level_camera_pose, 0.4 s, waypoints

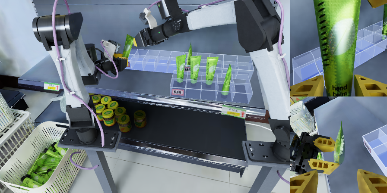R -53 368 803, -82 45 36, 52 30 80, 41. L -131 444 815, 68 12 72, 70 17 -69, 31. Camera 1016, -5 64 77, 100 8 0
R487592451418545536552530580041 L467611454568512572570517431031

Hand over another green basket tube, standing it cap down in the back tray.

R487591451418544537552530580041 L467608454568509573570520432000
